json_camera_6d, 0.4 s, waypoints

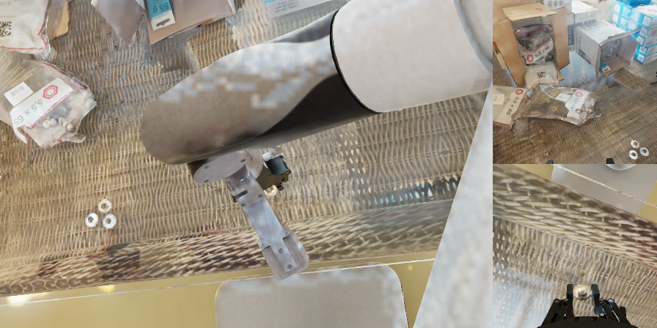R 32 35 712, 29 27 92, -87 48 13, 23. L -496 81 657, 42 -61 67, 91 24 -34, 69. Camera 711, -28 -26 -92
{"right": {"position": [0.032, 0.035, 0.712], "rotation": [0.408, 0.835, -0.368, -0.867, 0.481, 0.130], "gripper": 0.023}, "left": {"position": [-0.496, 0.081, 0.657], "rotation": [-0.048, -0.754, -0.655, 0.908, 0.241, -0.344], "gripper": 0.069}}

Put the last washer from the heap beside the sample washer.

{"right": {"position": [0.025, 0.031, 0.709], "rotation": [0.408, 0.843, -0.350, -0.872, 0.474, 0.126], "gripper": 0.018}, "left": {"position": [-0.496, 0.081, 0.657], "rotation": [-0.048, -0.754, -0.655, 0.908, 0.241, -0.344], "gripper": 0.069}}
